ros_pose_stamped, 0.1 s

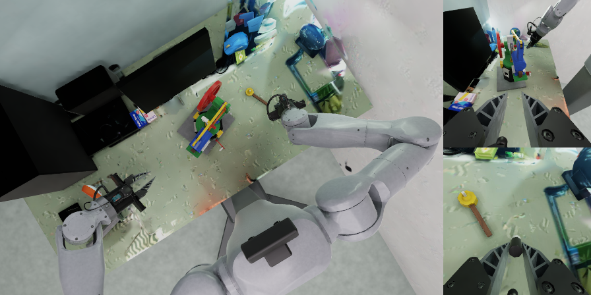R 324 -320 54, 44 -25 -86, -17 -97 19, 17. L 313 232 248, 17 -80 -58, -98 -21 1, 22. Camera 247 5 1154, 4 -2 -100, -50 -87 0
right_pose: {position: {x: 0.3238, y: -0.3201, z: 0.0545}, orientation: {x: 0.963, y: -0.061, z: 0.237, w: 0.113}}
right_gripper: {position: 0.0172}
left_pose: {position: {x: 0.3131, y: 0.2319, z: 0.2483}, orientation: {x: 0.691, y: -0.557, z: 0.357, w: 0.291}}
left_gripper: {position: 0.0217}

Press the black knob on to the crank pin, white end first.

right_pose: {position: {x: 0.3287, y: -0.3445, z: 0.0771}, orientation: {x: 0.933, y: -0.056, z: 0.329, w: 0.134}}
right_gripper: {position: 0.0000}
left_pose: {position: {x: 0.3131, y: 0.2320, z: 0.2483}, orientation: {x: 0.692, y: -0.557, z: 0.356, w: 0.291}}
left_gripper: {position: 0.0220}
